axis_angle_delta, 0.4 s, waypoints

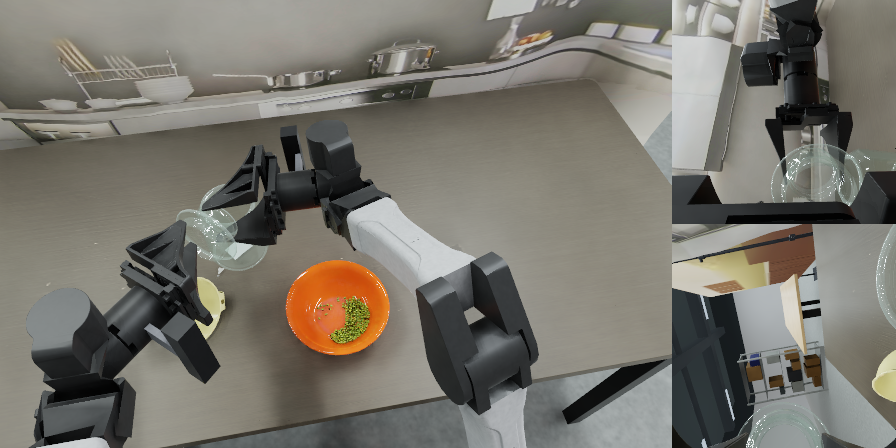R 430 97 251, 10 99 -11, -15 -9 -98, 59. L 383 137 287, 72 -69 -7, -17 -8 -98, 39. Camera -1 2 824, 57 -10 -82, -17 -99 0

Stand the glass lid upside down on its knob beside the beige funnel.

right gripper: 1.8
left position: 1.2 -0.5 -0.1; rotation: -0.27 0.00 0.96 1.7; gripper: 4.0
